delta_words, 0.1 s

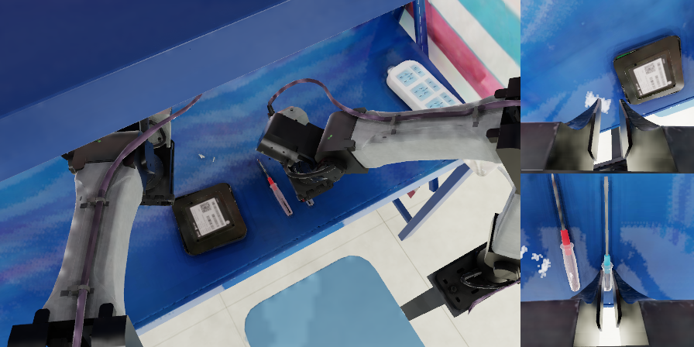R 82 824 344, -16 93 32, 88 -1 47, 11. L -170 735 292, 1 94 33, 100 0 -2, 23. Camera 841, 0 91 42, 100 0 0

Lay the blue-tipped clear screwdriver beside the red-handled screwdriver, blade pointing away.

R left 1 up 2 away 1 tipaway 0 close 11 L right 0 tipaway 0 open 1
